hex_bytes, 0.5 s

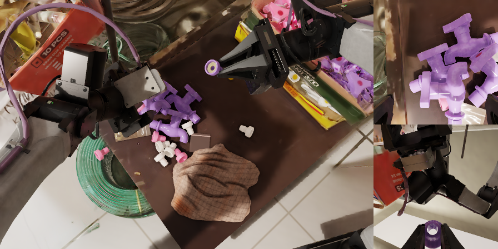R 69 511 257, -96 9 -27, 27 -2 -96, 12. L -82 651 262, 47 77 43, 48 19 -86, 77. Camera 753, 2 95 30, 100 -2 0

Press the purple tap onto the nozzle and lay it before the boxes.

800800800800800800EEB7DB80C842800800800230
